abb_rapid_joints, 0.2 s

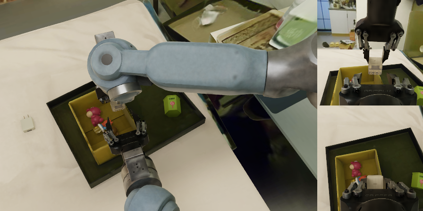R joints -151 -80 113 65 150 -23 70, 670 7 184, 40 -4 -92, -10 -100 0, 35. L joints 35 -71 20 -99 -44 19 -49, 619 15 175, 94 -11 -32, -10 -99 4, 59. Camera 186 104 892, 49 -22 -84, -41 -91 0
T_ROB_R: MoveAbsJ [-151.0,-80.0,113.5,64.7,149.6,-23.3,70.2], vmax, fine, tool0;
T_ROB_R: g_MoveTo 35.3;
T_ROB_L: MoveAbsJ [35.3,-71.0,20.1,-99.4,-44.2,18.7,-49.4], vmax, fine, tool0;
T_ROB_L: g_MoveTo 59.4;

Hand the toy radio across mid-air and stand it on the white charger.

T_ROB_R: MoveAbsJ [-151.0,-80.3,113.5,64.5,149.5,-23.4,70.0], vmax, fine, tool0;
T_ROB_R: g_MoveTo 0.0;
T_ROB_L: MoveAbsJ [35.2,-71.2,20.2,-99.2,-44.1,18.7,-49.5], vmax, fine, tool0;
T_ROB_L: g_MoveTo 59.7;
